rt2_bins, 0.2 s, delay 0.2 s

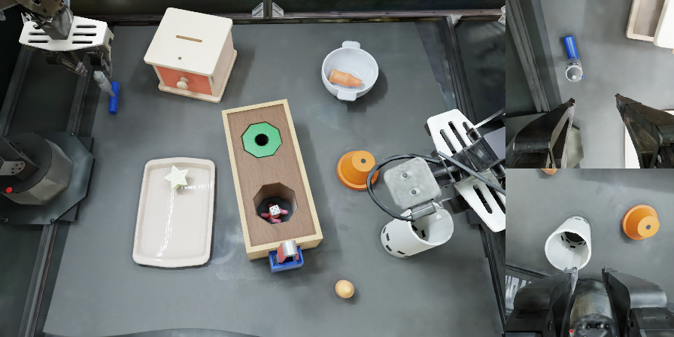R -88 -248 201, 1 0 -100, 94 33 1, 26. L 174 334 138, 10 -8 -99, -9 -99 8, 43. Camera -249 1 696, 37 4 -93, 2 -100 -4

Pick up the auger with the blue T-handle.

0 128 128 128 128 128 128 141 128 129 127 129 129 129 65
